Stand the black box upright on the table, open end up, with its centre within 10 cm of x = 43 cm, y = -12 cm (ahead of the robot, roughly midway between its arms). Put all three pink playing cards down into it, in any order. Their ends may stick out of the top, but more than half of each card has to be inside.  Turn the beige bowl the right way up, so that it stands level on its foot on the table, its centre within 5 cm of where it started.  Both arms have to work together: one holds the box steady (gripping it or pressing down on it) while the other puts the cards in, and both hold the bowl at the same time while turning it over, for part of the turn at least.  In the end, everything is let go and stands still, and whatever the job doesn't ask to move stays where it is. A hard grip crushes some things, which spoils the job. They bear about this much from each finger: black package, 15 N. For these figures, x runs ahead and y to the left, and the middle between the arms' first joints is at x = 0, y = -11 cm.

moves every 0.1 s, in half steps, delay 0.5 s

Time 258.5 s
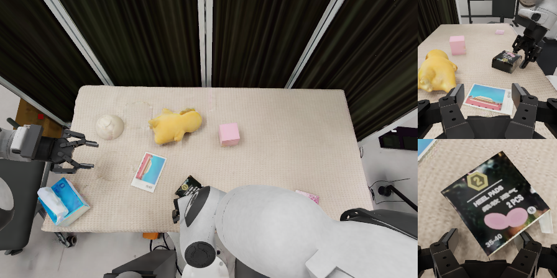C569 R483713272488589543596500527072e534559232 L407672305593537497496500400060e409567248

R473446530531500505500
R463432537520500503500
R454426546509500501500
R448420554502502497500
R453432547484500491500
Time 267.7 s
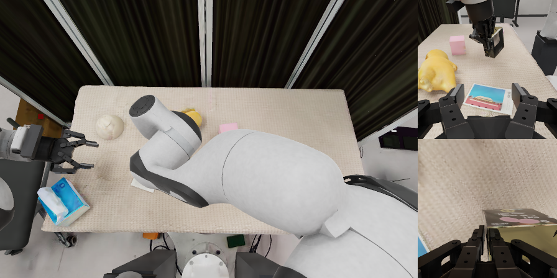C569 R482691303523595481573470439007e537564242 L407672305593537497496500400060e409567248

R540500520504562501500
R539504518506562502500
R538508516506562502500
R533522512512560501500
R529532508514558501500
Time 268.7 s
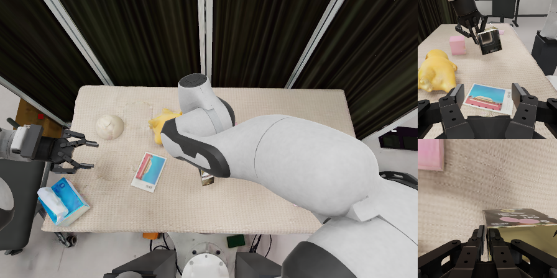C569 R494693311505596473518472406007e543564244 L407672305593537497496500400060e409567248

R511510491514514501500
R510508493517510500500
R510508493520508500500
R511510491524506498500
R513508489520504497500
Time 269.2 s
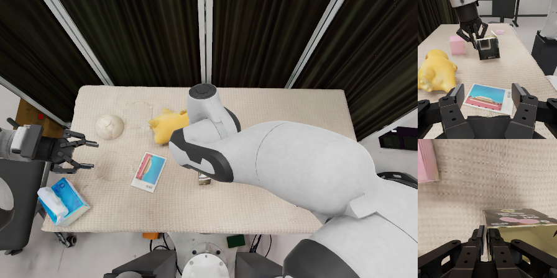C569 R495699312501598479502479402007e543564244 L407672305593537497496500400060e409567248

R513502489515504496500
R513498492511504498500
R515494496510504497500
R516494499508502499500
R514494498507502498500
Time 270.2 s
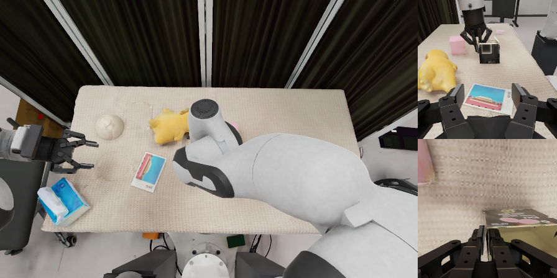C569 R495702310499599490498490401007e542563242 L407672305593537497496500400060e409567248

R512496497507504498500
R510496497506504499500
R507496498
R504498498
hold
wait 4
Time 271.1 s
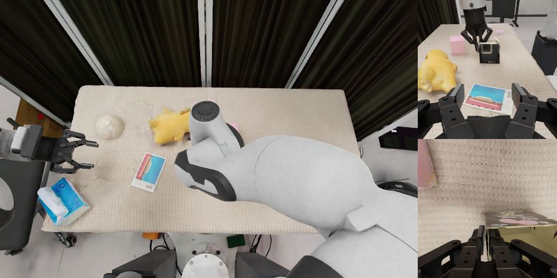C569 R496702310500600492497492400007e543562241 L407672305593537497496500400060e409567248

hold
hold
hold
hold
hold
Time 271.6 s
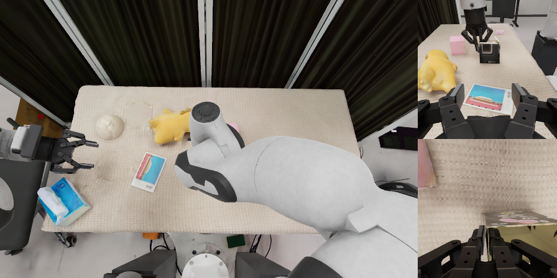C569 R496702310500600492496492400007e543562241 L407672305593537497496500400060e409567248

R502498501500500500540
R502496501500500500540
R502484501500498500540
R500472500503498500540
R501444498506496499540
R502422494507496500533
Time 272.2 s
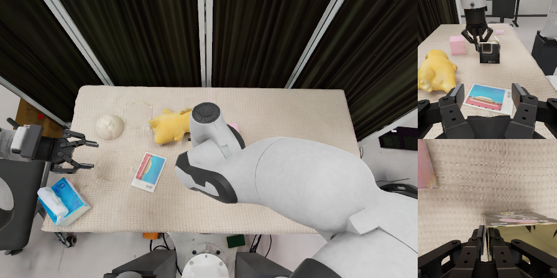C569 R496702310500600493496493400009e543561240 L407672305593537497496500400060e409567248

R509406487508496499523
R518398476507496498514
R544424463504500498505
R569454454498502499500
R588480448496506499500
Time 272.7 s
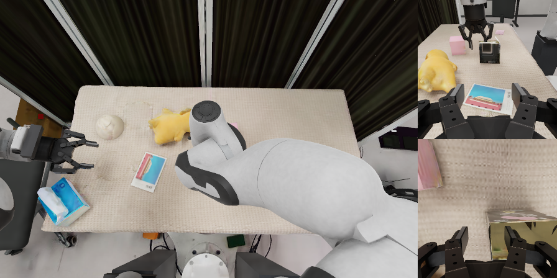C569 R496698311499600496496496400052e544559237 L407672305593537497496500400060e409567248

R575496458494504501500
R576500461495504504500
R573502464496504505500
R580502462498504506500
R564500470
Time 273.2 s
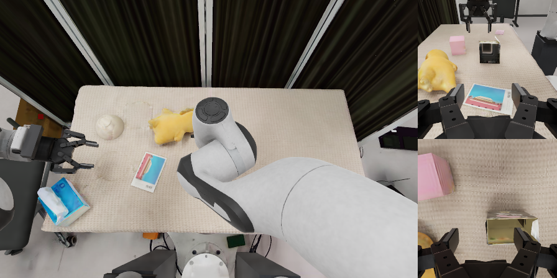C569 R502684309501600502496502400070e547552225 L407672305593537497496500400060e409567248

R567500470499502504500
R569498466499504504500
R579500463499504504500
R563500472
R566500471499504504500
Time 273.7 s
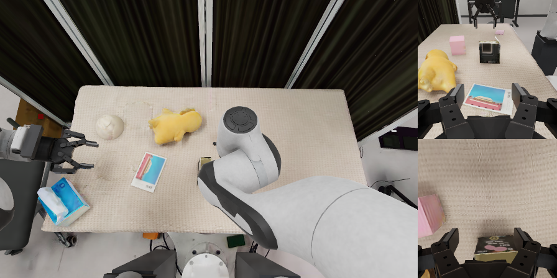C569 R517685302502600500490500400070e551549217 L407672305593537497496500400060e409567248

R568500471499504504500
R579502466499504504500
R563502474
R566506471501502506500
R568508471501504506500
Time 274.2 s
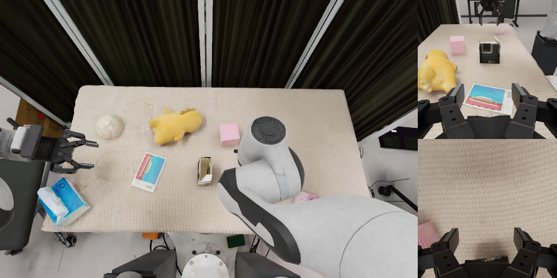C569 R532685296502600500485500401070e554548210 L407672305593537497496500400060e409567248

R578512468501504506500
R563510474
R565516476499502504500
R566520474500502503500
R576526471500504503500
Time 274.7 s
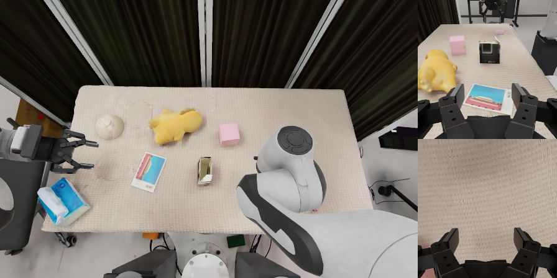C569 R544687292502600500481500402070e556547206 L407672305593537497496500400060e409567248

R563522479
R565530478
R567538480502500501500
R573546479
R563544482497500500500
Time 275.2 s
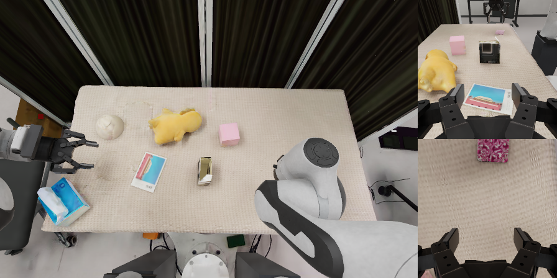C569 R558690286501600500476500403070e559546203 L407672305593537497496500400060e409567248

R559544484
R550542489
R545540493497496500500
R542538493
R538534496497498500500
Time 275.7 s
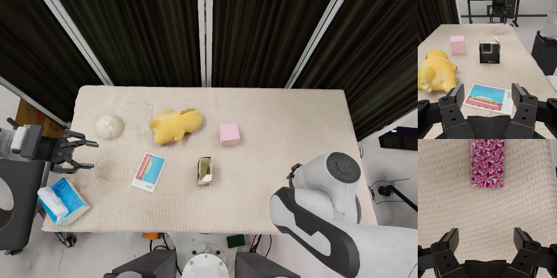C569 R569695280500600501472501404070e561547205 L407672305593537497496500400060e409567248

R532530496
R528526498
R528524498
R527524500
R528524498
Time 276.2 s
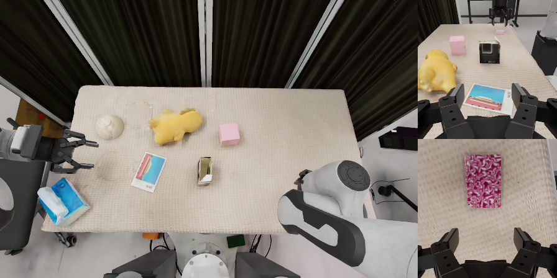C569 R576700278500600501470501404070e562547209 L407672305593537497496500400060e409567248

R523522499
R519518501
R513516502
R512514504
R512512504
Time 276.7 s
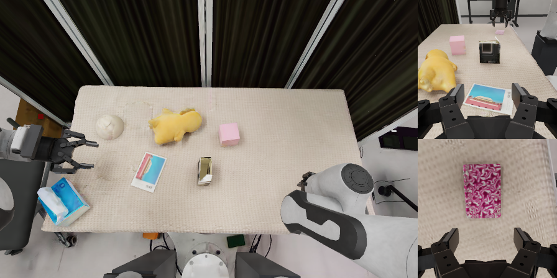C569 R579702277500600500470500405070e564548213 L407672305593537497496500400060e409567248

R512512504
R512512504
R512512504
R512512504
R511512505
R507508508
R504506508
R500502507
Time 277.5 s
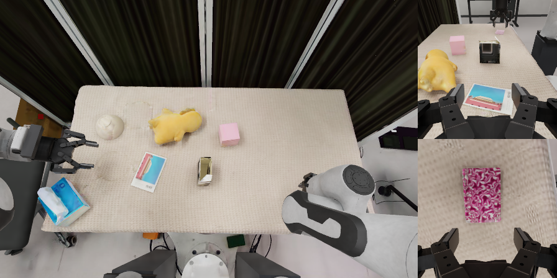C569 R580703276500600500470500405070e564548214 L407672305593537497496500400060e409567248

R500500507
R500500507
R500500507
R498500506
R498500506
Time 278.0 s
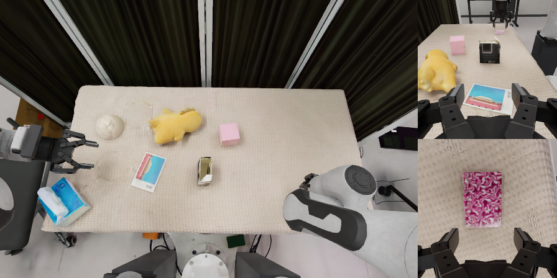C569 R582705276500600500471500404070e565549216 L407672305593537497496500400060e409567248

R498500506
R498500506
R498500506
R498500506
R498500503
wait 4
R500514500
R499528502
R500538503
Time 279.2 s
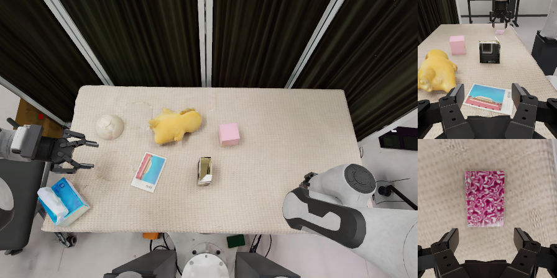C569 R582705277500600500472500404070e565549217 L407672305593537497496500400060e409567248

R500540503
R502538504
R502526504
R504522505
R504518505
R502518504
R502514504
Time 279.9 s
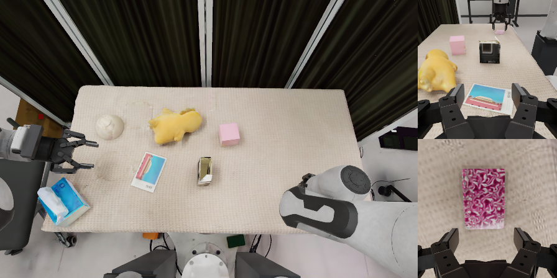C569 R581709277499600499471499404070e565551222 L407672305593537497496500400060e409567248

R502514504
R502514504
R502512504
R503508502
R503504502
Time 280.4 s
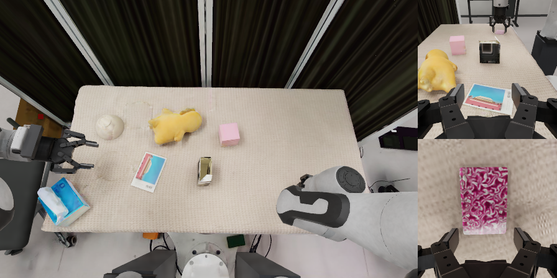C569 R581713277500600499471499404070e566553228 L407672305593537497496500400060e409567248

R503500502
R502500504
R502498504
hold
hold
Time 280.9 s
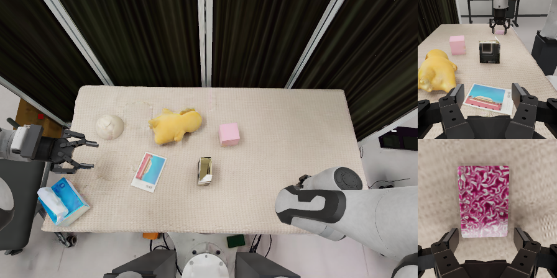C569 R581715277500600499472499404070e566554230 L407672305593537497496500400060e409567248

R502498501503500500460 L500500500500500500460
R502498501503500500460 L500500500500500500460
R502498501501500498464 L500500500500500500463
R499498492498500499473 L500500500500500500472
R500500500500500500500
L500500500500500500510
L500500500500500500518
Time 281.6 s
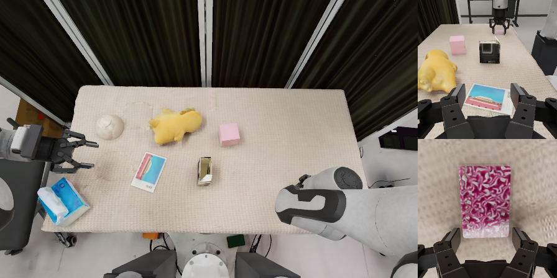C569 R581715278500600500471500404061e567554230 L407672305593537497496500400052e409567248

R500500500500500500514 L500500500500500500517
L500500500500500500507
hold
R500500497500500500470 L500500500500500500482
R499500494498500499463 L500500500500500500483
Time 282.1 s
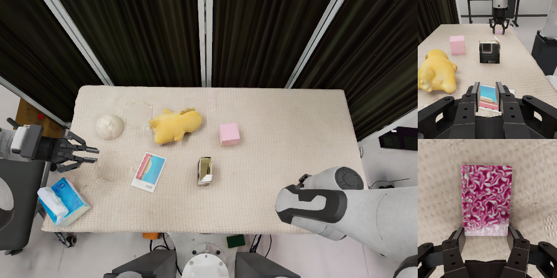C569 R582714278500600500471500404053e566554230 L407672305593537497496500400026e409567248

R499500494498500499466 L500500500500500500485
R499500494498500499476 L500498500500500500495
R499500494498500499477
R499500494498500499477
R498500493498500499477
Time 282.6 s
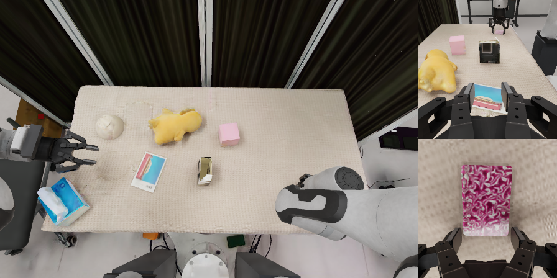C569 R582714278500600500471500404054e566554230 L407672305593537497496500400025e409567248

R498500493
R496482495
R496462495
R487440498499502504490
R478420503501502508490
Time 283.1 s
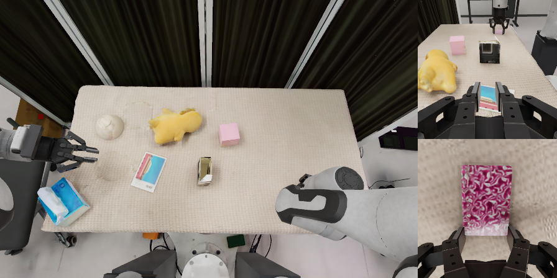C569 R582714278500600500471500404053e566554230 L407672305593538497496500400020e409567248

R456408513503500517490 L530504497500498497500
R439406520504498525490 L560508496499498494500
R422408525504494532490 L586510494499498494500
R437430521504494525490 L576506501502498494500
R435434524504492525490 L581504505502494494500
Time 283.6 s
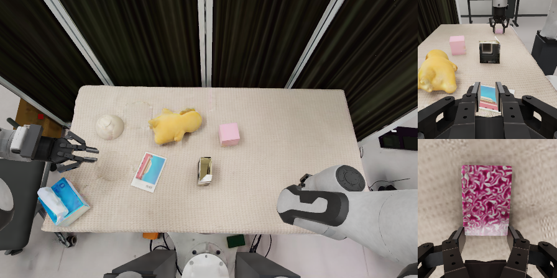C569 R582712278500600499473499404053e565553227 L407672305593538497496500400020e409566248

R431436524504492528490 L582502506503492492500
R423432528502492534490 L591502504503490490500
R438442524504492528490 L572500506503492492500
R437442526504492528490 L575502505503492492500
R432442525505492531490 L579502508503492492500
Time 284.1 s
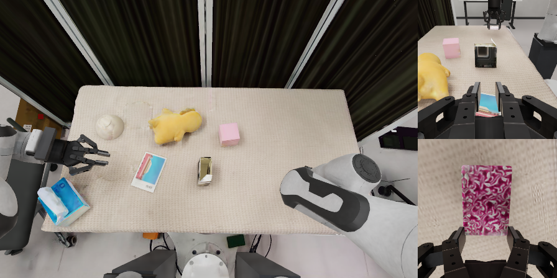C569 R573699282487599499474496404053e562548213 L417674303593536494494498400020e412565247

R424438526506492536490 L590504506504490491500
R442448522506494529490 L571502508503492492500
R442450522506494529490 L575504505503492492500
R437452521508494530490 L577504507506492492500
R426448523507492535490 L589504508506492492500
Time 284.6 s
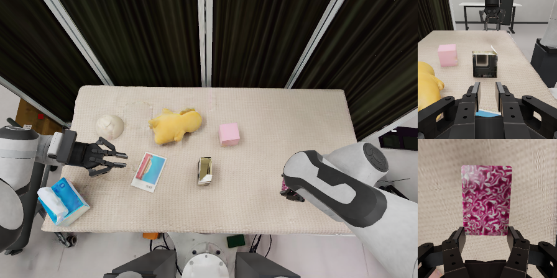C569 R562691286471596499478493403053e561547208 L431675302594533494494498400020e416562246

R443456518507494528490 L569502508506492492500
R441458519506494529490 L572504506506492492500
R439460520506494532490 L577504507506492492500
R432460522508494536490 L587506507507492490500
R447470518507494528490 L569504508508492493500
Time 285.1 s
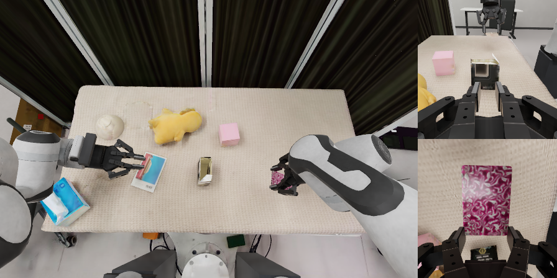C569 R551684290455589499483491402053e561547207 L446677301596529494495497400020e420561245

R443474520508494530490 L573508509508494493500
R437476521507492535490 L575510510508492493500
R433474523507492538490 L578512512508492493500
R423474528509492541490 L581518512506492492500
R413474531510492547490 L577522514506492492500
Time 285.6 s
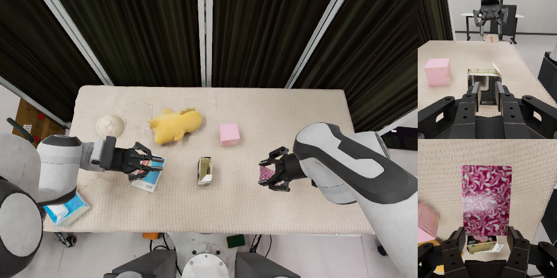C569 R541678292440580500487491401053e561547207 L461678299597525495495497400020e424560245

R431480526508494536490 L553520516506494492500
R428482527509494539490 L550526519506494492500
R420478528511494543490 L551532522506492492500
R432478525510494537490 L542530523505492494500
R431484524511494533490 L546534521505494494500
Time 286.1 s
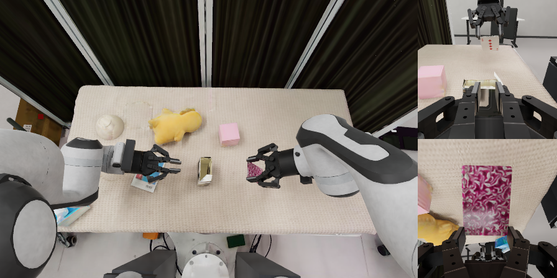C569 R529674295425566501492492401053e561548212 L475680298597523495496497400020e428561246

R432486522509496529490 L545532523505494494500
R430486521510496527490 L544532525506494492500
R443486518508496523490 L536528526506494492500
R449488515507498518490 L523522529506494495500
R456490513507498515490 L512518531506494495500
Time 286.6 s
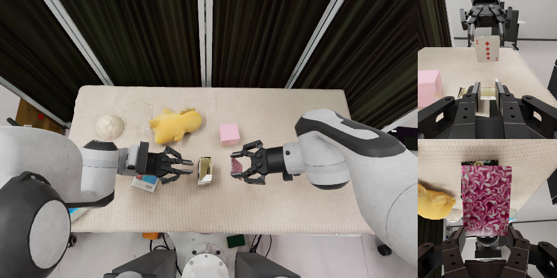C569 R517672298412548501497495400053e560550221 L484683298598521496496497400020e430562248

R459488512506500512490 L506514532505494496500
R463488510505498511490 L505512531505494496500
R466488510505498511490 L506512529505494496500
R467488511506500509490 L506512529505494496500
R467488511506500509490 L506512529505494496500
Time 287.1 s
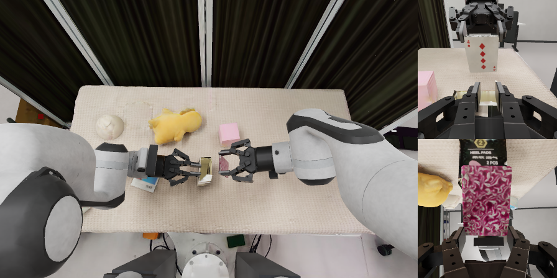C569 R507672299407537500498497400053e559552227 L490686297598519496496497400020e432564251

R469488509506500509490 L506510529506494495500
R474488508506500509490 L507510528506494495500
R480488510504500508490 L505510524504494495500
R486488509505500506490 L506510519504496495500
R486486509505500506490 L504508518504496495500
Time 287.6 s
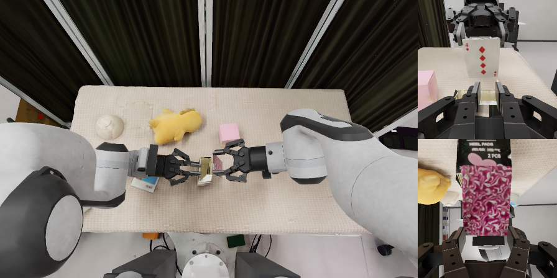C569 R503672300406535500499498400053e557553229 L490686298598519496496498400020e432564251

R486486509505500506490 L504506518504496495500
R487484508505500506490 L504506518504496495500
R487486508505500506490 L505506516504496495500
R487486508505500506490 L505506516504496495500
R487486508505500506490 L505506516504496495500
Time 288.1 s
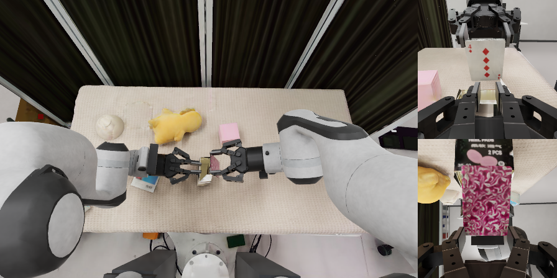C569 R501673300406534500499498400053e557554230 L490686299598519497498498400020e432565252

R487486508505500506490 L505506516504496495500
R487486508505500506490 L505506516502496497500
R488488506504498505490 L502504514
R494490505 L500504510
R498494503 L500502507
L500500507
L501500506
L501498506
L501500506
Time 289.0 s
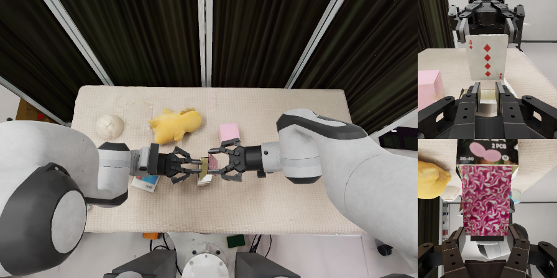C569 R499671300405532501499500400053e557554230 L491687300598518499499499400020e432566253

L501500506
L499500504
L499500504
L499500504
L499500504
L499500504
L499498504
L499498504
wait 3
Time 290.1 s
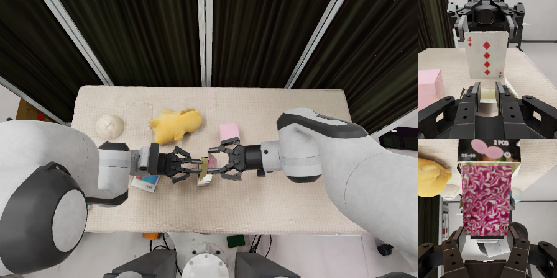C569 R499671301405531501499500400053e557554230 L491687301598518499499499400020e432566253

hold
L500502500
L500506500
L500508500
L500510500
L500508500
L500508500
L500506500
L499508502
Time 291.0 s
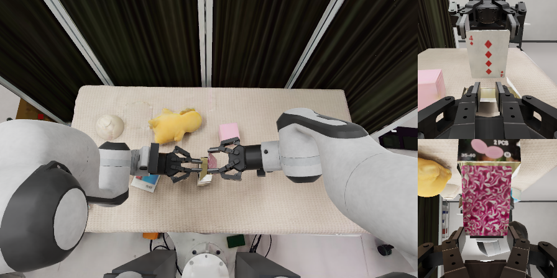C569 R499671301405531501499500400053e557554230 L491688301598518499499499400020e432566254

L499510502
L499512502
L500514500
L500500500
hold
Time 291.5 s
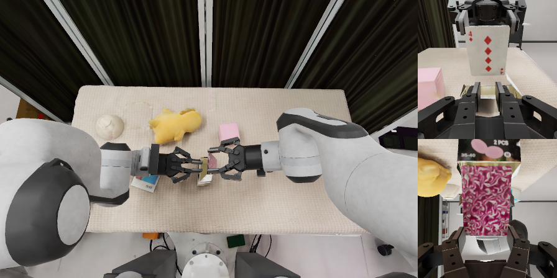C569 R499671301405531501499500400053e557554230 L491689301598518499499500400020e432567255

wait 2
R497494500503500517490 L500502500
R493488500504500532490 L500506500
R487500501504500538490 L500506500
R484518508504502535490 L497506500
R481542513502504524490 L497504500
R479556515502504514490 L497504500
R479566515501504508490 L497504500
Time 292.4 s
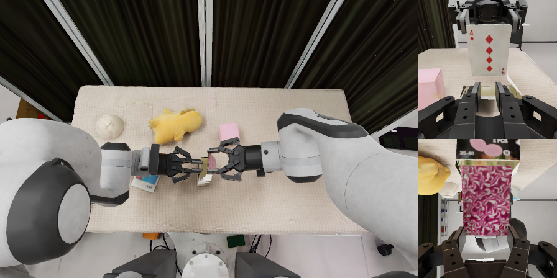C569 R498670300404528500501501400053e557554231 L491689301599517499499500400020e432568255

R482564514501504506490 L497504500
R487548515 L497504500
R489540515 L499504502
R491534516 L500504500
R492530514
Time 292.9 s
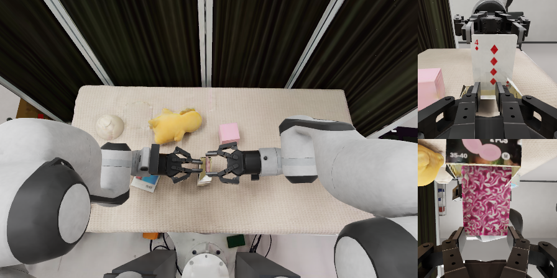C569 R497674299401513499501502400053e558561242 L491689301599517499499500400020e432568255

R492526514
R493522512
R493514512
R493512512
R493514512 L500504500
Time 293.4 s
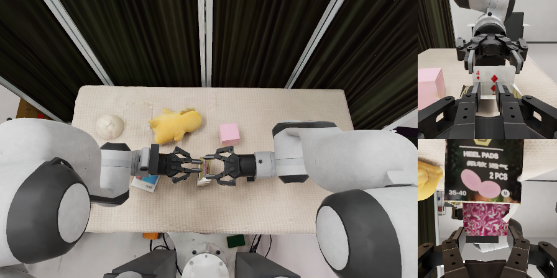C569 R495684299401512498502502400053e557567250 L491689301599517500500500400020e432568255

R493516512 L500504500
R495514511 L500504500
R496510512 L500504500
R496504512 L500504500
R496500512 L500504500
